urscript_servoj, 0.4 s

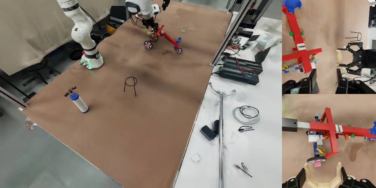R joints 26 -9 10 -137 39 139 -76, 390 -136 252, -1 48 -88, 100 -6 -5, 70. L joints -23 -6 -18 -125 -56 138 -5, 410 44 364, 1 -71 -70, 2 -70 71, 43. Camera 855 -1124 852, -29 49 -82, 87 49 -2
servoj([0.4619, -0.1521, 0.1725, -2.3851, 0.6821, 2.4337, -1.3232]) # right
rq_move(54) # right
servoj([-0.4057, -0.1023, -0.3184, -2.1896, -0.9765, 2.4110, -0.0837]) # left
rq_move(132) # left

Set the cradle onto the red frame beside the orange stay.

servoj([0.5190, -0.0428, 0.2068, -2.1776, 0.8381, 2.4463, -1.3820]) # right
rq_move(169) # right
rq_move(134) # left
